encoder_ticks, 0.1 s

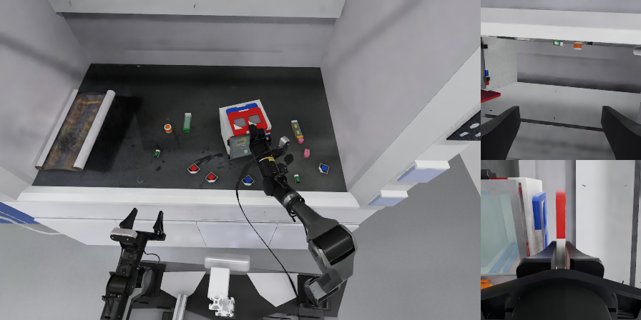R joints 33 100 -65 21 -32 73, 473 -52 211, 93 35 2, -1 -1 100, 9. L joints -4 0 3 -1 8 -3, 187 282 90, 99 -8 -8, 7 100 -7, 86. Camera -86 -37 940, 51 2 -86, 6 -100 1
2419,3182,1307,2286,1689,2881,9,2007,2045,2078,2038,2136,2012,86

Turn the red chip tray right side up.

2431,3195,1305,2343,1673,2832,0,2007,2045,2078,2038,2136,2012,86
